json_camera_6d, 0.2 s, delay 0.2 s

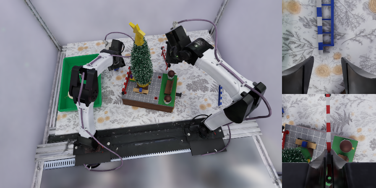R 136 -175 789, -13 -27 95, 99 4 15, 7. L -161 -179 1027, -16 -11 98, 94 -34 11, 54. Camera 881, -2 -46 -89
{"right": {"position": [0.136, -0.175, 0.789], "rotation": [0.074, -0.963, -0.260, 0.989, 0.037, 0.145], "gripper": 0.007}, "left": {"position": [-0.161, -0.179, 1.027], "rotation": [-0.318, -0.935, -0.155, 0.935, -0.337, 0.111], "gripper": 0.054}}

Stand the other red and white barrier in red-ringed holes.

{"right": {"position": [0.117, -0.074, 0.765], "rotation": [0.126, -0.875, -0.467, 0.986, 0.163, -0.039], "gripper": 0.000}, "left": {"position": [-0.172, -0.193, 1.028], "rotation": [-0.308, -0.923, -0.229, 0.927, -0.345, 0.146], "gripper": 0.054}}
